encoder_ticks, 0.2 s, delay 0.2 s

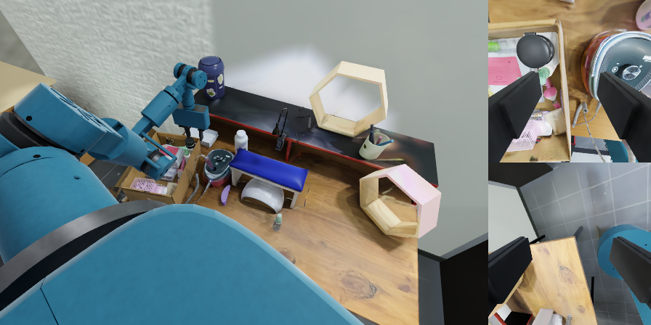R joints 124 -107 91 114 -22 -131 -102, 384 -414 254, 27 1 -96, -96 -3 -27, 72. L joints -111 -62 86 -86 -25 109 -22, 445 689 187, 0 0 -100, 47 -88 0, 51. Torso joints 432. Base. Head 43 50. Camera 48 42 886, 48 43 -77, 68 -73 1
3460,825,3087,3348,1795,556,884,72,785,1340,3029,1074,1758,3284,1794,51,432,0,0,2048,2536,2620

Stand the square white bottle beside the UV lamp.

3460,825,3087,3348,1795,556,884,72,769,1378,3014,1198,1744,3201,1838,52,432,0,0,2048,2535,2620
